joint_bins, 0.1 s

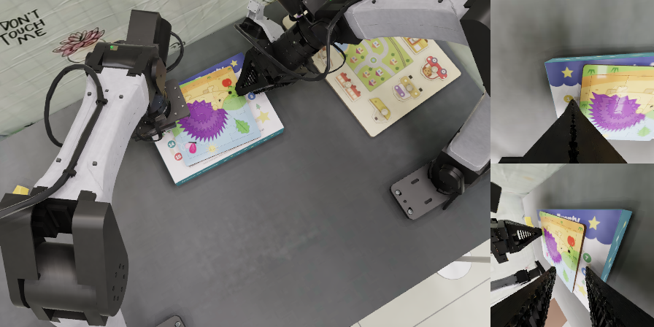R joints 18 103 55 -20 -45 28, 304 -85 61, 3 75 -67, -1 -67 -75, 44. L joints -36 121 93 -61 -1 -29, 329 76 46, 1 1 -100, -13 -99 -1, 0. Camera 66 62 801, 17 -10 -98, -50 -86 0

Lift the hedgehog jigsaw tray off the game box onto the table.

128 128 128 128 127 128 120 126 130 131 127 128 126 1
